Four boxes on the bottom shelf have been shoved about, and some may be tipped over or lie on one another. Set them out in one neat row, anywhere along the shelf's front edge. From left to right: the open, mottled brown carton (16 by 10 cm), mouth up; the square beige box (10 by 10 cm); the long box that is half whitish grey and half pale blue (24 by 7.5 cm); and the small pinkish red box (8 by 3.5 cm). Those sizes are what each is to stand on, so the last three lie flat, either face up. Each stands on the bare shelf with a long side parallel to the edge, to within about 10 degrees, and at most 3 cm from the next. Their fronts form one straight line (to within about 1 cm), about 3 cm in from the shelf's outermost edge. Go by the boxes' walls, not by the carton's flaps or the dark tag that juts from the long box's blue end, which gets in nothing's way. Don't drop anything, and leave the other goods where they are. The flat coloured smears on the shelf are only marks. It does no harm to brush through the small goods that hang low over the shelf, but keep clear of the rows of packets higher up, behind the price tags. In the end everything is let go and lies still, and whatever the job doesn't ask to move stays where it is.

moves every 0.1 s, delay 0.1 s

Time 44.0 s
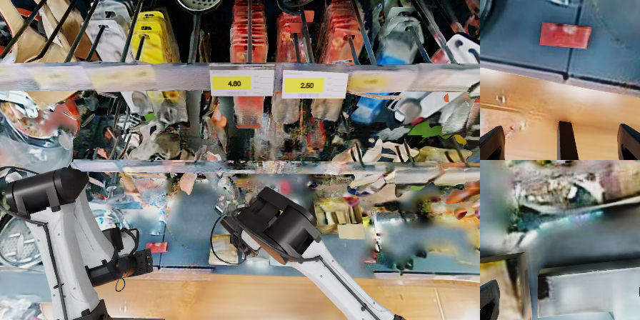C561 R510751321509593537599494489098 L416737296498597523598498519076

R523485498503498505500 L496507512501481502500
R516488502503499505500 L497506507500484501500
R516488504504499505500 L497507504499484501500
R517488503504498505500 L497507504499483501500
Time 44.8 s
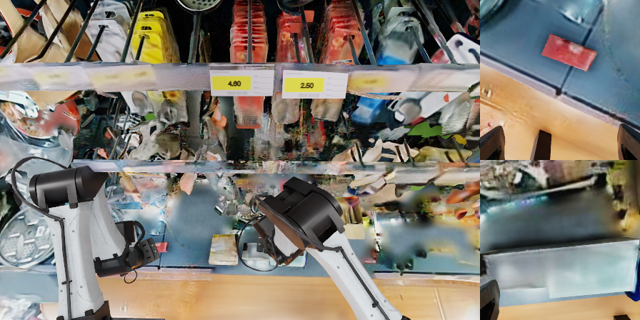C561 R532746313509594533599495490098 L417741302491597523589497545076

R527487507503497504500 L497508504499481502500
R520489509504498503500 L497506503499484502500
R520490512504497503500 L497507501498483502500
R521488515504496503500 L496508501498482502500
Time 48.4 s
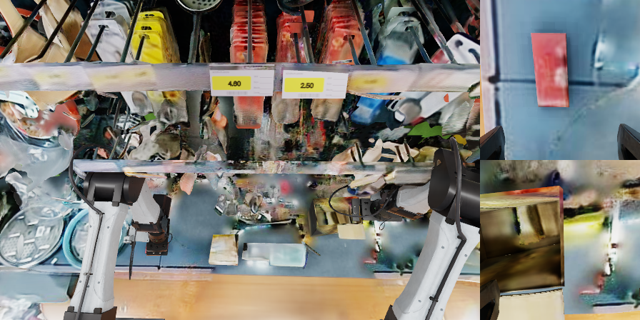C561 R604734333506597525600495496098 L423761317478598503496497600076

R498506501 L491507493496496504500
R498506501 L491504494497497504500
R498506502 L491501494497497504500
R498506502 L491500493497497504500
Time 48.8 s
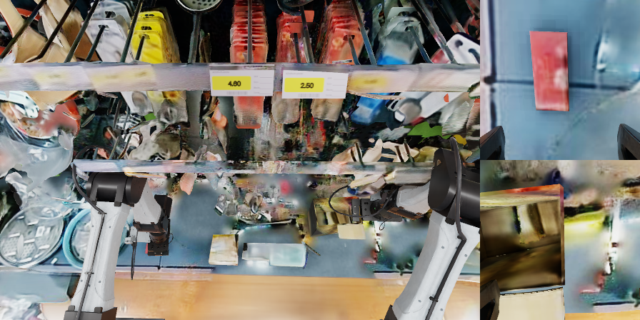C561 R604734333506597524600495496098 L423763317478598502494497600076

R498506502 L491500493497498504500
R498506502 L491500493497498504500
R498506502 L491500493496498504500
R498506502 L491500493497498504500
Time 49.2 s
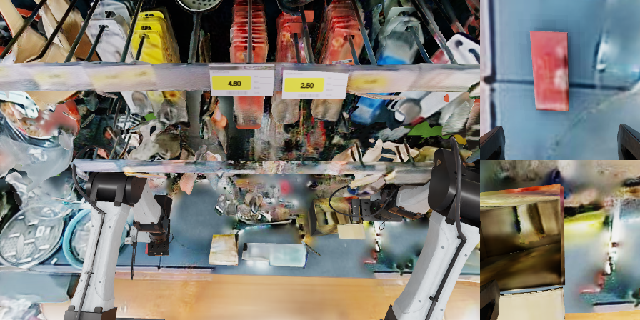C561 R604734333506597524600495496098 L423763317478598502494497600076

R498507501 L491500493497498504500
R498507498 L491500493497498504500
R498505497 L491500493497498504500
R499502498 L491500493497498504500
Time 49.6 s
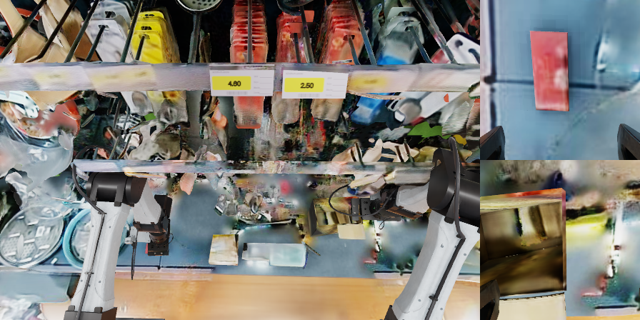C561 R604735334504597525600497496098 L423763317478598502494497600076

R499502499 L492500493497498503500
R499502499 L495500494497499502500
R499502499 L498500497
R499502499
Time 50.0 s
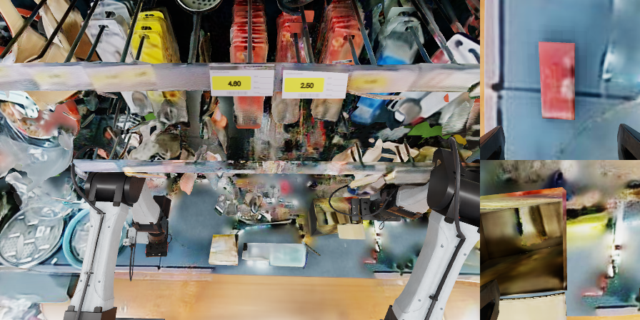C561 R604736334504597525600497496098 L421763315476597500493499600076

R499502499
R499502499
hold
hold
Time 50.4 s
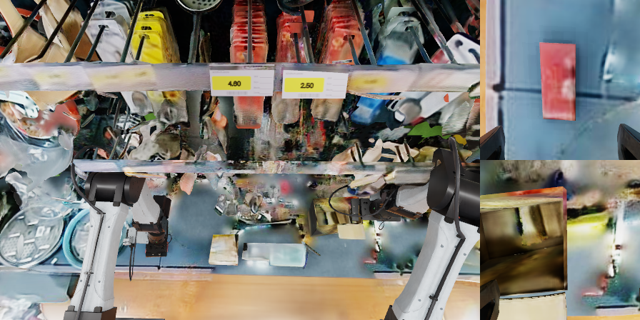C561 R603736334504597524600497496098 L421763315475597499493499600076

hold
L496510499
L493520499
L491528498
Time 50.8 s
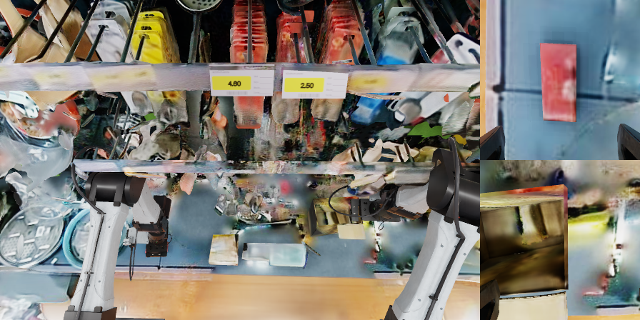C561 R603736333504597524600497496098 L420764315475597498492500600076

L490528499
L494517503
L495514508503502500500
L496512510503502500500
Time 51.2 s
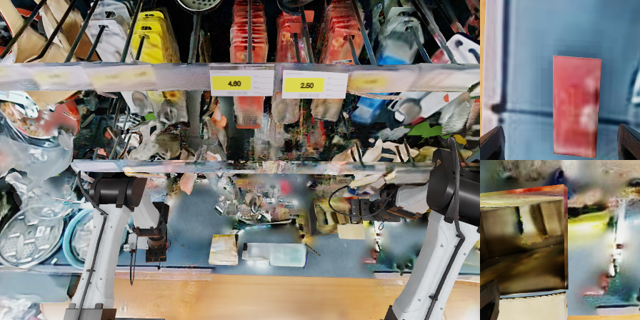C561 R603736333504597524600497496098 L418773312475597495490502600076

L495514510503502500500
L496510506502502500500
L497508504
L497507505502502500500
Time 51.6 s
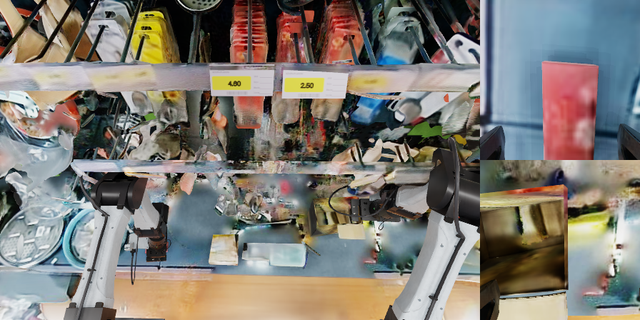C561 R603736333504597524600497496098 L417777313475597496490501600076

L497508506502502500500
L496508505502502500500
L496508505502502500500
L497507505502502500500
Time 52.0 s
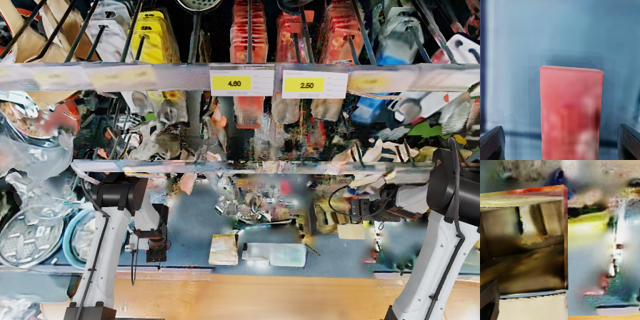C561 R603736333504597524600497496098 L416780313475597496490501600076

L498504506502502500500
L498502506502502500500
L499500506502502500500
L499500506502502500500
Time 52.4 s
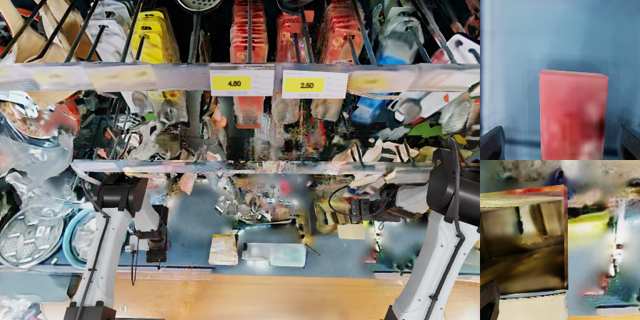C561 R603736333504597524600497496098 L416781313475597496491501600076

L499500505
L499500505
L499500505
L499500505
L499500505
L499500503
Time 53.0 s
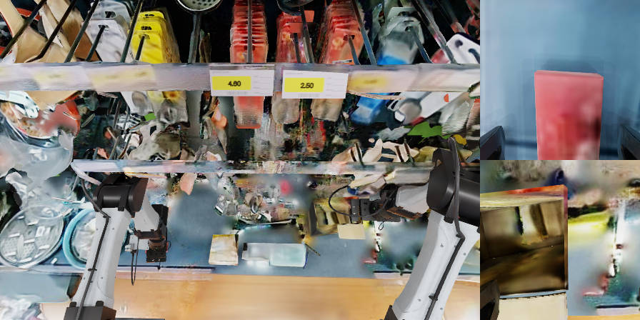C561 R603736333504597524600497496098 L416781314475597497492501600076

L499500502
hold
hold
hold
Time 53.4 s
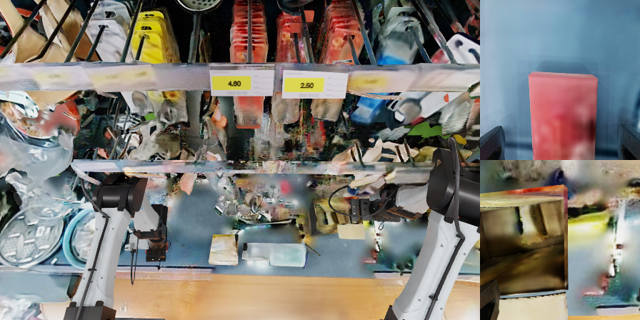C561 R603736333504597524600497496098 L415781314475597498492500600076

L500500501501500500460
L500500500501500500460
L500500500500500500460
L500500499500500500463
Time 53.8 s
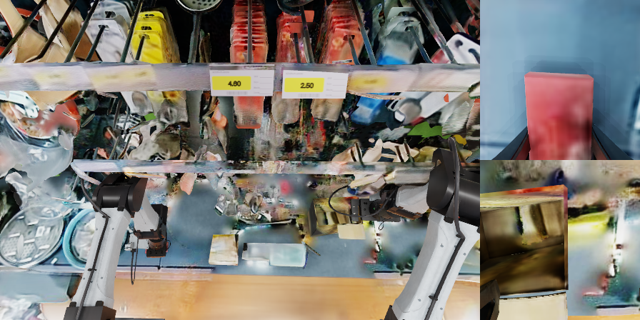C561 R603736333504597524600497496098 L415781315475597499492499600036

L500500498500500500465
L500500498499500500465
L500500498499500500465
L500493511502500500490
L500486524505500500490
L501472523505501500490
L502458522505501500490
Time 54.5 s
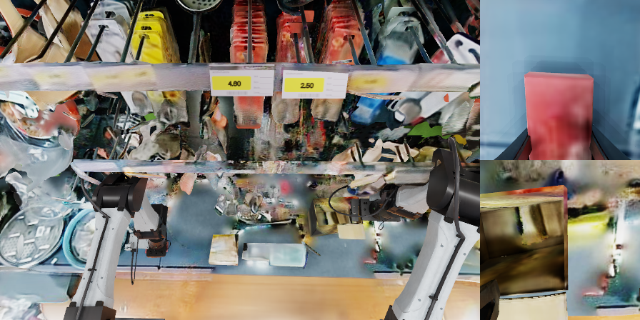C561 R603736333504597524600497496098 L415781315475597499492499600035

L514447525505508500490
L526446528506515500490
L538452528505522500490
L545457527505526500490
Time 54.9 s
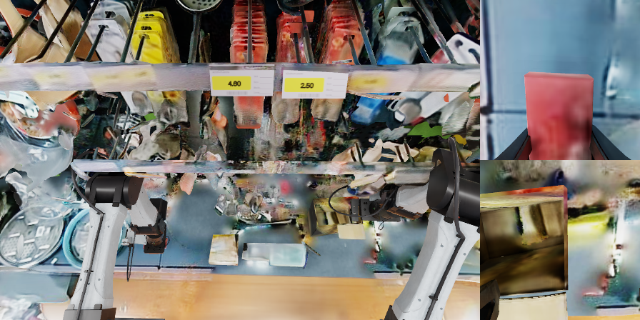C561 R603736333504597524600497496098 L419768317475597501500498600035

L544463525504526500490
L542467523504524500490
L532474520503518499490
L533477519503518499490
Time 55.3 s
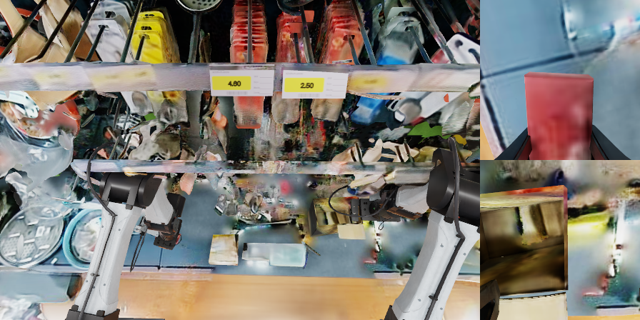C561 R603736333504597524600497496098 L432759321477597510527497596035

L537479518502520500490
L533481514501516500490
L539483515501519500490
L542485517502520499490
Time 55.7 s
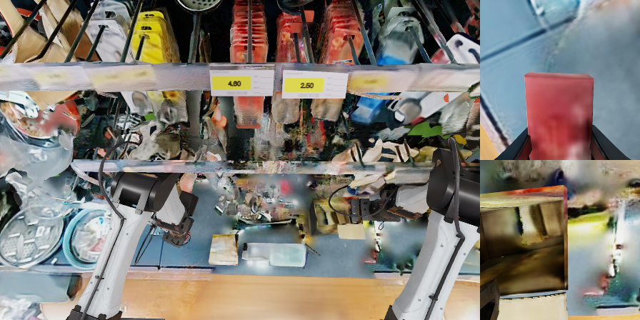C561 R603736333504597524600497496098 L441756323478597514544497590035

L536486518502516499490
L541489517501518499490
L545492514500521499490
L536493512500516499490
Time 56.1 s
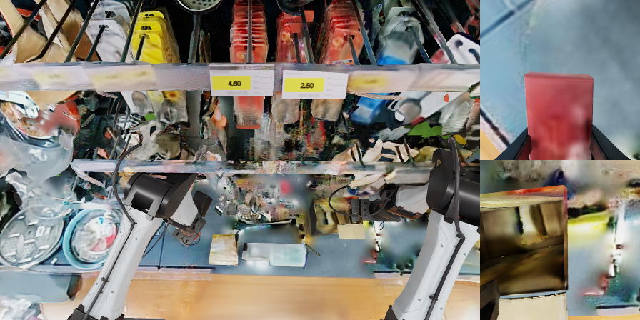C561 R603736333504597524600497496098 L451755326480597517559498581035

L538498506499519500490
L537503500496520501490
L543504502497523501490
L547503503497525501490
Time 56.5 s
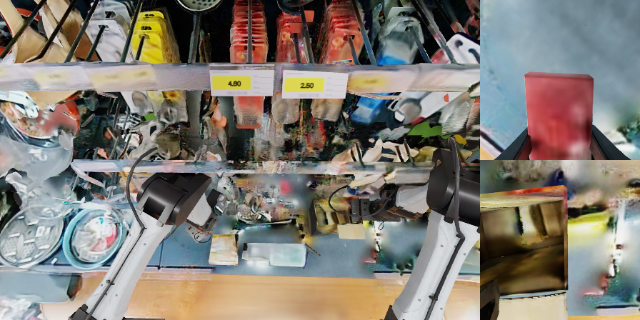C561 R603736333504597524600497496098 L463755329484596521574497568035

L537501500497520500490
L536500502497519500490
L538500503497520500490
L533501503497517500490
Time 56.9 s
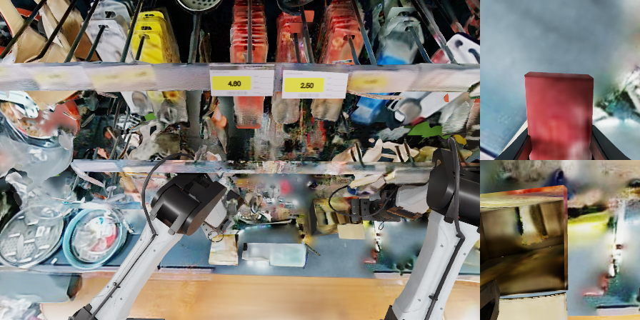C561 R603736333504597524600497496098 L475755332487596524586498551035

L539500503497520499490
L542500502497522500490
L536500501497518500490
L539501502497520499490
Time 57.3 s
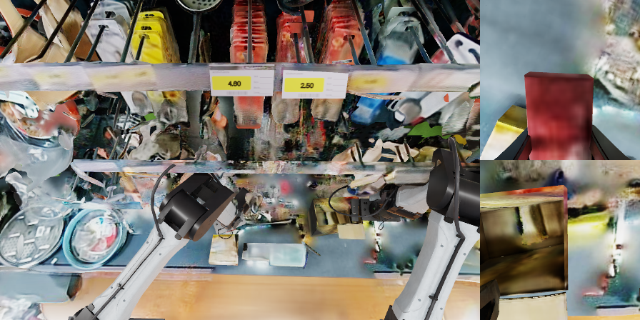C561 R603736333504597524600497496098 L486755335492596526594499534035

L541502502497521499490
L535503502497518499490
L538508501497519500490
L540513501497520500490
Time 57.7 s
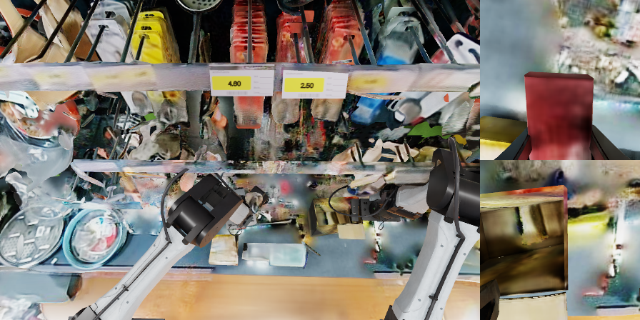C561 R603736333504597524600497496098 L497756337496596527599500517035

L537515501498519499490
L525525497497514499490
L514531494497509500490
L509536495497505499490
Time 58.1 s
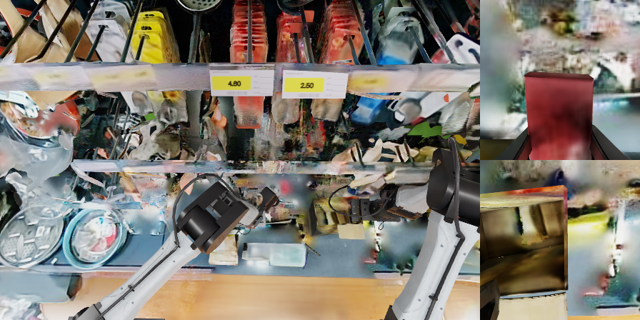C561 R603736333504597524600497496098 L506763339500596527600500501035

L507525494498503499490
L507518496498502498490
L511512501499502497490
L514511505501502496490
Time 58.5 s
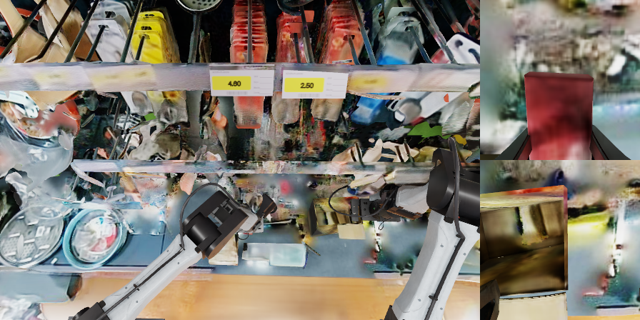C561 R603736333504597524600497496098 L504773337497597524600503499035

L513511502500502496490
L509509499499501497490
L508508499
L510506499499501497490
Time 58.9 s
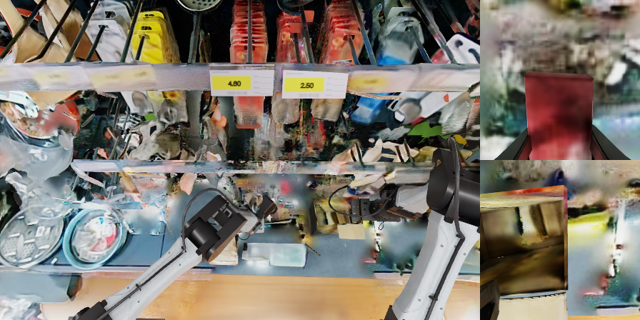C561 R603736333504597524600497496098 L505777337498597525600502498035

L511505501500501497490
L510505501500501497490
L510506500500501497490
L509504500499501497490
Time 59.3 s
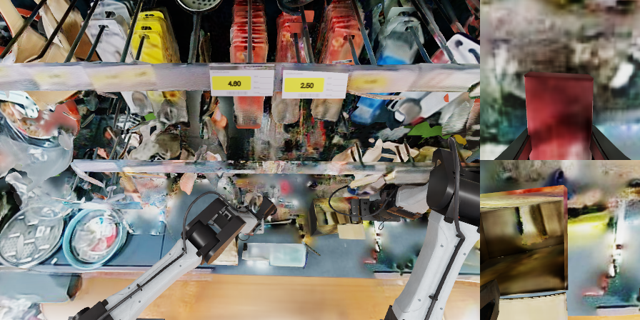C561 R603736333504597524600497496098 L505780337499597525600502498035

L509501500499501497490
L510498500499501497490
L510498500500501497490
L510498500500501497490
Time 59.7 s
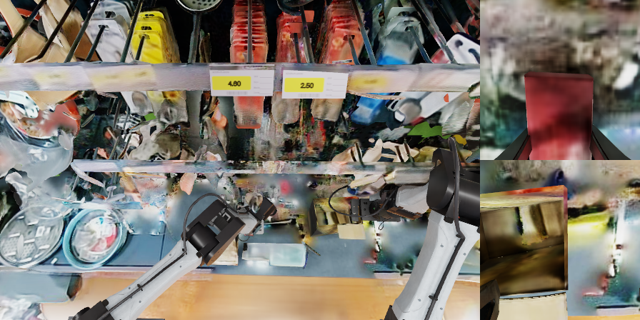C561 R603736333504597524600497496098 L505781337499597525600502498035

L510498500500501497490
L509498500500501497490
L510498500500501497490
L509498501
L508498501
L508498502
L508498501
L509498501
L508498501
L508498501
L508498501
L508498501500501497540
L508498501500501497540
L507498502500501498535
L507498502
L507498502
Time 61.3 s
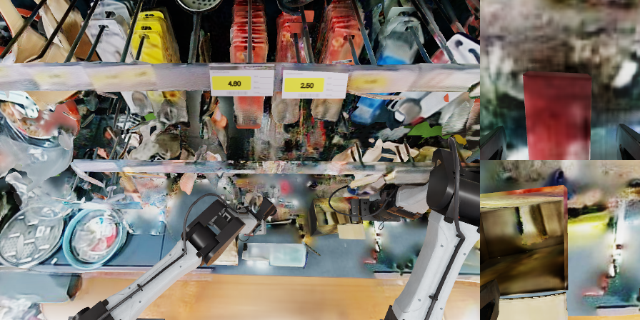C561 R603736333504597524600497496098 L505781337499597524600501498075

L505498501
L504500499
L503500499
L503500499
L503500499
L504500499
L504500499
L503500499
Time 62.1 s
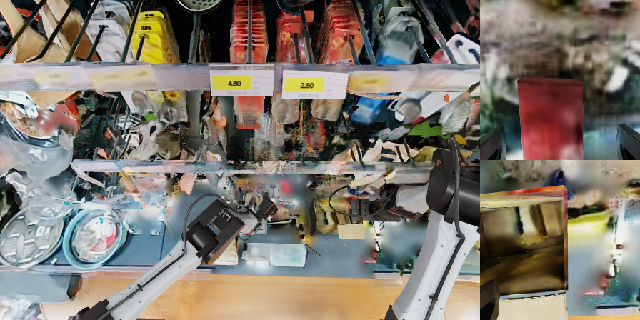C561 R603736333504597524600497496098 L506781338500597525600500498075

L502500498
L502500498
L502500498
L502500498
L502500498
L502500498
L502500498
L502500498
L501500498
hold
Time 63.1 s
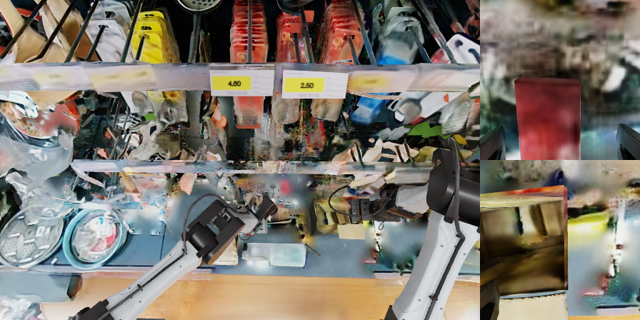C561 R603736333504597524600497496098 L506781338501597525600500498075

hold
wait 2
R500500500501500500460 L508489508502500498500
R500500500501500500460 L516479516504500496500
R500500500501500500467 L518476518504500496500
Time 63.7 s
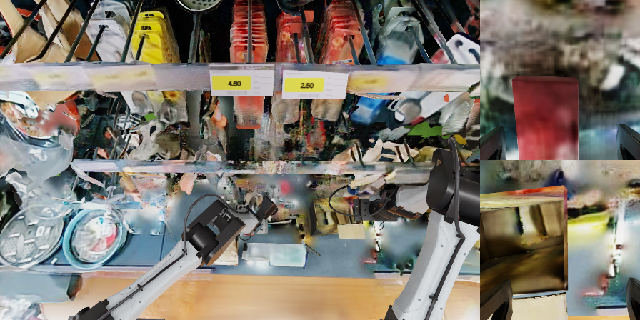C561 R603736334504597525600497496069 L507781338501597524600500498075

R499500499500500500488 L517462513504500496500
R499500498500500500494 L516448509504500496500
R499500497 L518449510505500495500
R499500497 L517446516507499493500
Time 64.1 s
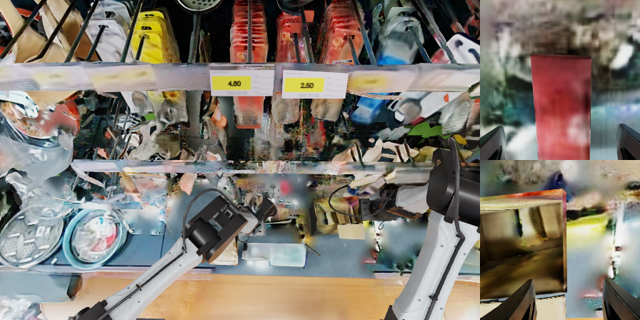C561 R604736334504597525600497496048 L504776334498598521600503497075

R499501497 L509448515508499492500
R499500497 L498453507505498495500
R499501497 L490459508505499495500
R499501497 L484464514506499494500
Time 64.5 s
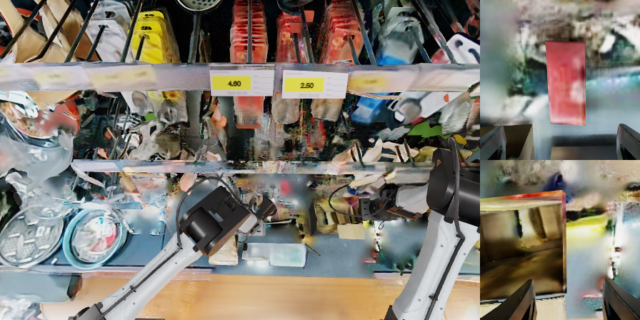C561 R604736334504597525600497496048 L503765332499597523600502496075

R499501497 L474467514506499494500
R499501497 L482472518507498494500
R499501497 L484472519507499494500
R499501497 L485470519508500494500
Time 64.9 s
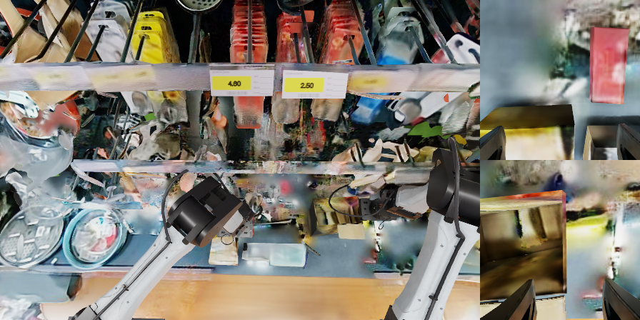C561 R604736334504597526600497496048 L491761329499598522600502498075

R499501497 L478466515507501494500
R499500498 L484470518507500495500
L483471519508500495500
L481472518508501495500
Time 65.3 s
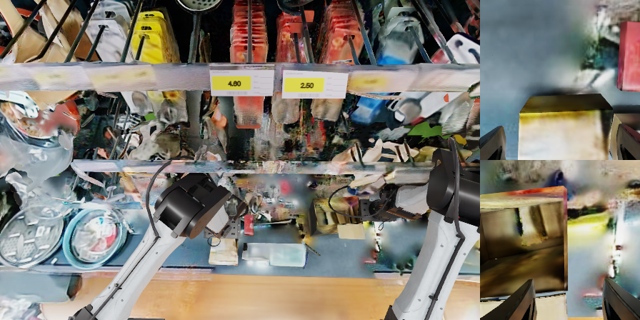C561 R603736333504597525600497496048 L481756327499598522600501498075

L473470513507501495500
L480473516507500496500
L480473517507500496500
L480473515508501496500
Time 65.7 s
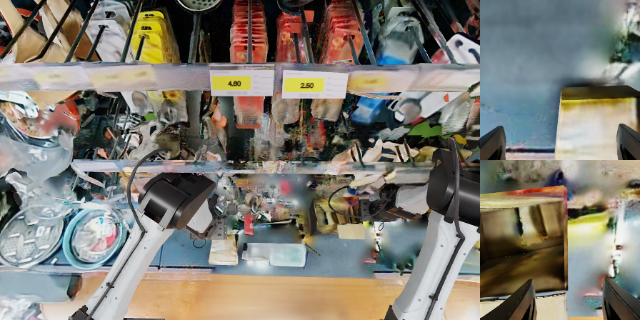C561 R603736333504597525600497496048 L470752326499598522600501499075

L473471510507502496500
L478476512507501497500
L478476512507501497500
L478476510507502497500
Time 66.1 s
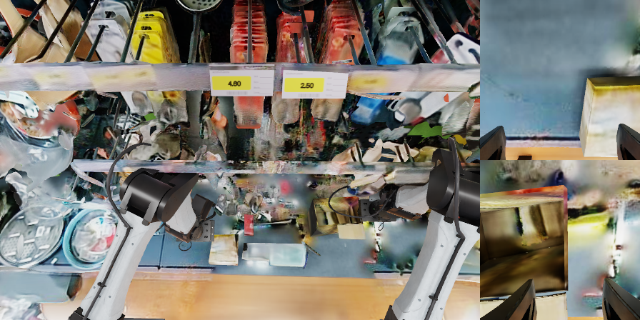C561 R603736333504597525600497496048 L460748323499598522600501499075

L472473505507502497500
L477477510507501497500
L477478508507501497500
L477477507508502497500
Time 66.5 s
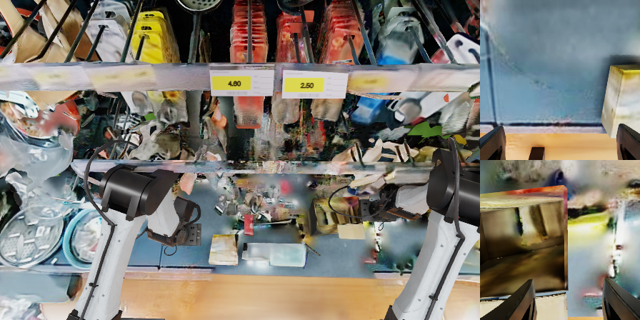C561 R603736333504597525600497496048 L450744319499598521600501499075

L472475501508502498500
L477478505507501498500
L477479505507502498500
L476478505508502498500
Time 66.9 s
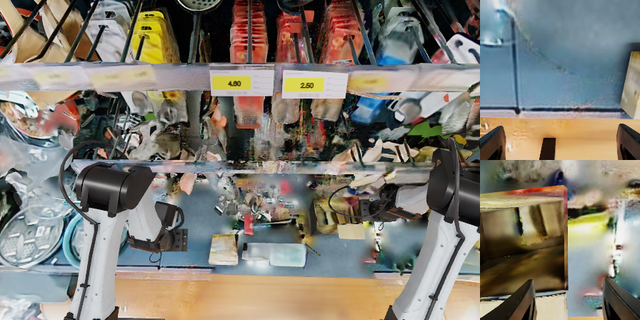C561 R603736333504597525600497496048 L441740313499598521600501499075

L470476500508502499500
L475480500507501499500
R500506501 L476481501507503500500
R500513502 L474480501508503500500
